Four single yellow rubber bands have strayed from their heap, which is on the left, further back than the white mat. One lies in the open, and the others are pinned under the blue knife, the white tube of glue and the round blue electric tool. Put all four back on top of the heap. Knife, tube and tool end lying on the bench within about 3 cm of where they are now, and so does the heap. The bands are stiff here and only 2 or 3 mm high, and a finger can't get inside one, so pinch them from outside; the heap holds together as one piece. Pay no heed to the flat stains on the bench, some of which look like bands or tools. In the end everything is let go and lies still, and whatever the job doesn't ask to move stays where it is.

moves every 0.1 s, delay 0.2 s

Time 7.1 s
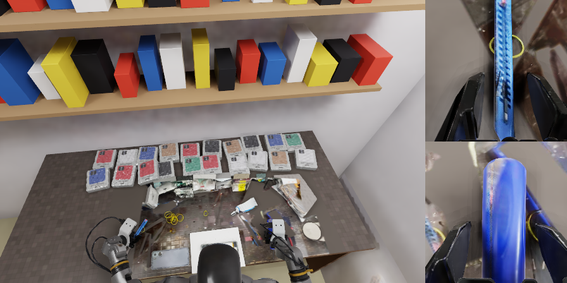C550 R565769340503581559600502492059e576736271 L410773339528581551591495458037e426731278

R499502499500500501474 L501501501501500500477
R499502498499500500484 L501501501500500500487
R500502498499500500484 L501501500500500500487
R499502498499500501484 L501501500500500500487
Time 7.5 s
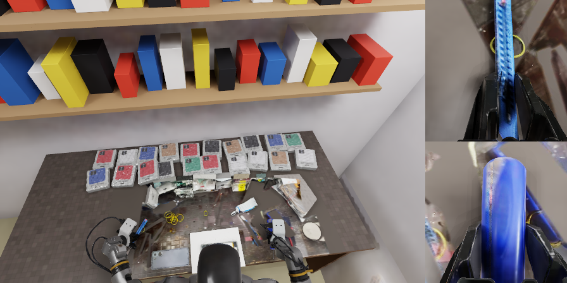C550 R565769340503581559600502492036e576736270 L410773339528581552591496458014e426731278

R500495498 L501495500
R500488499 L500490500
R510483499 L494485503
R520479502 L487482506
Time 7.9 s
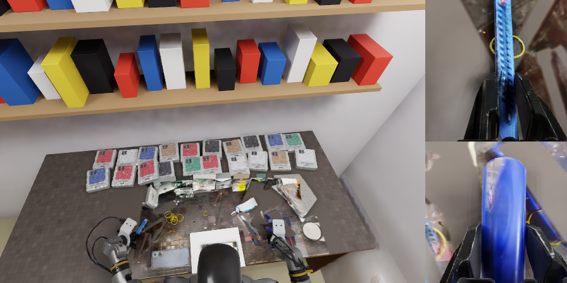C550 R565769339502582557600503492036e577735270 L410772339528581552591496458014e426731279

R534484502 L478488510
R540491501 L473496511
R537493502503501499490 L476502507
R529492505504501498490 L481506500496500501490
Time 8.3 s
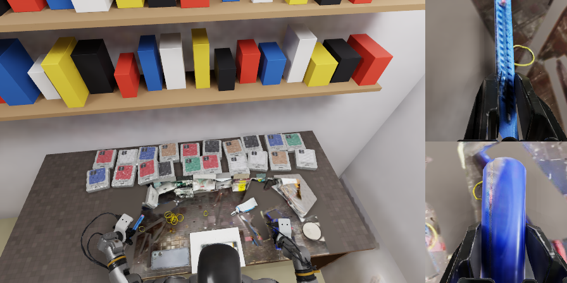C550 R573766338501583556600504493036e579730269 L405766345528579555591497458014e425727284

R515492506504501499490 L489507495496500501490
R509492505503501498490 L494503495
R504493504 L497502495
R504494504 L498499498
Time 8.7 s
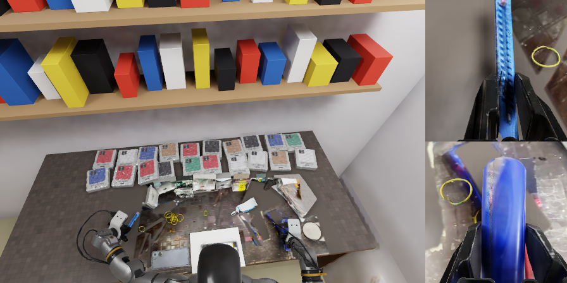C550 R579765338502582557600503492036e581727268 L401768345528581552591496458014e426724292

R503494504 L499497500
R503494504 L499498500
R503494504 L499498500
R502496503
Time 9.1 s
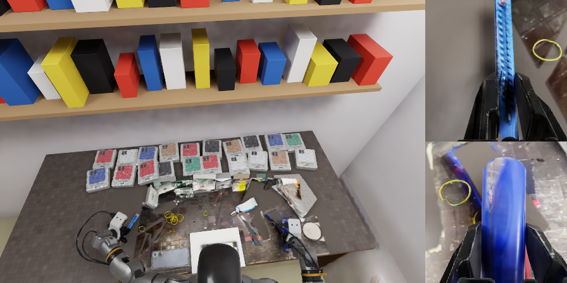C550 R580765338502582558600503492036e581727268 L400768344527581552591496458014e426724291

R501497502
hold
hold
hold
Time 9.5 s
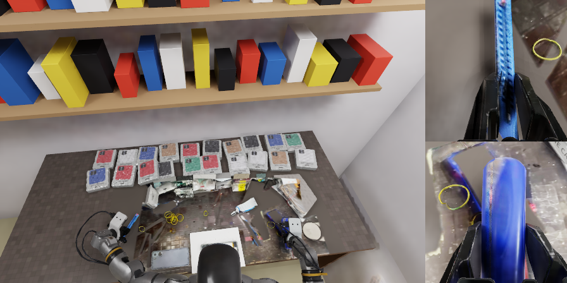C550 R580764339503581559600502492036e581727268 L400768344527581551591496458014e426724291

hold
R505503500 L498500500500496500490
R510505500 L496501500500491500490
R511511500 L494506501500488500490
R508517498 L495510502501487500490
R504517498 L497514501501491499490
